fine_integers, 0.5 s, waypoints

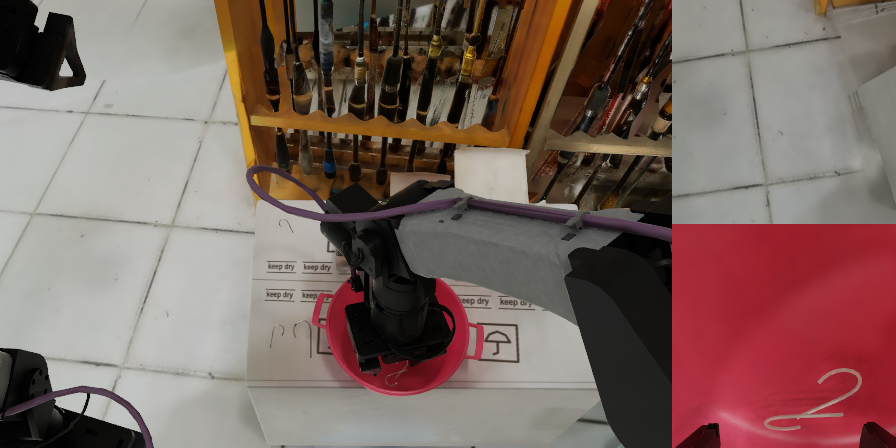R 192 -40 34, -11 -4 -99, 49 -87 -2, 44. L 275 362 312, 48 2 -88, 2 -100 -2, 90. Camera -73 -47 676, 56 16 -82, 27 -96 0
19159,-4038,3429,30205,7931,-1853,4358,27508,36221,31250,-30242,-282,-7713,8960

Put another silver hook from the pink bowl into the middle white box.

18986,-4569,2986,30079,7930,-2055,4354,27510,36220,31257,-30242,-284,-7718,8960
